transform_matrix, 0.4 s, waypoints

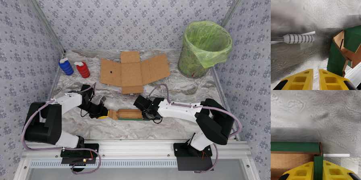R 193 -82 27, 26 1 -97, -3 -100 -2, 8. L 191 176 29, -11 -61 -79, 5 -79 61, 6. Camera -112 -1 853, 50 0 -87, 0 -100 -1
right matrix: 0.965 -0.033 0.258 0.193 -0.037 -0.999 0.010 -0.082 0.258 -0.019 -0.966 0.027; gripper: 0.008
left matrix: 0.993 0.052 -0.109 0.191 -0.025 -0.793 -0.609 0.176 -0.118 0.607 -0.786 0.029; gripper: 0.006

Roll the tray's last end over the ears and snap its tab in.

right matrix: 0.967 -0.016 0.253 0.191 -0.014 -1.000 -0.009 -0.086 0.254 0.006 -0.967 0.024; gripper: 0.003
left matrix: 0.997 0.042 -0.071 0.196 -0.012 -0.773 -0.634 0.143 -0.082 0.633 -0.770 0.053; gripper: 0.023
